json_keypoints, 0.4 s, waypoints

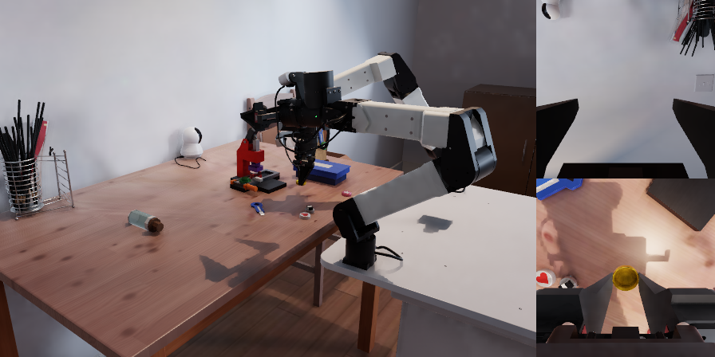R 309 30 60, 9 6 -99, 47 -88 -2, 29. L 290 267 292, 99 -7 -13, 7 100 4, 88. Camera -343 1109 502, 55 -77 -33, -81 -58 1
{"right": {"points": [297.9, 22.1, 179.0, 297.0, 51.6, 60.1, 320.2, 8.1, 59.4]}, "left": {"points": [171.1, 275.5, 307.6, 293.7, 321.1, 294.1, 285.8, 213.7, 289.5]}}

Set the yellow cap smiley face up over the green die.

{"right": {"points": [280.2, -17.9, 221.2, 294.6, 36.6, 114.8, 309.1, 23.1, 111.7]}, "left": {"points": [182.9, 269.2, 326.8, 294.5, 269.9, 271.6, 284.9, 207.3, 291.4]}}
